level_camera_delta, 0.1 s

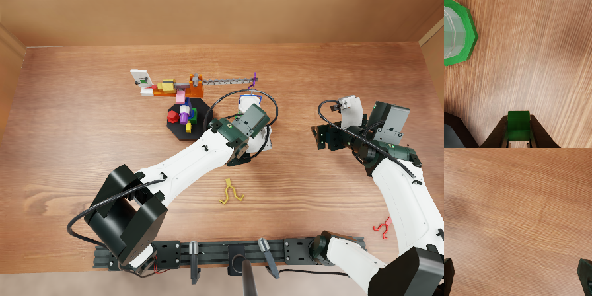R 307 647 286, -17 75 64, 97 0 25, 92. L 40 700 238, 10 96 26, 23 24 -94, 15. Camera 785, -1 95 32, 100 1 0

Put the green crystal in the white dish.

R500500500500500500501 L506461500517466462485
